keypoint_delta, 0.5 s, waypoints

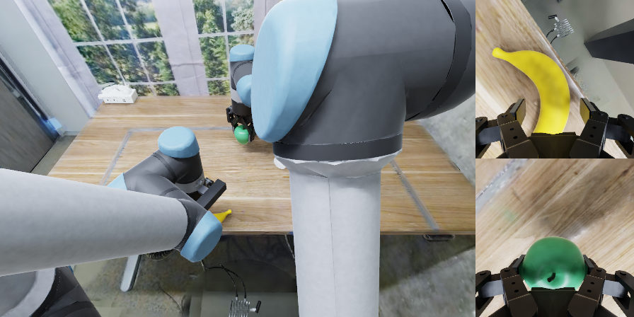R 11 547 634, 0 100 -1, 76 -1 -65, 62. L -124 597 342, 0 100 1, -58 1 -82, 66. Camera 628, -1 73 68, 100 2 0

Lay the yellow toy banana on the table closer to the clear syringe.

R621436402530500476469501528 L499506499500500498500501498
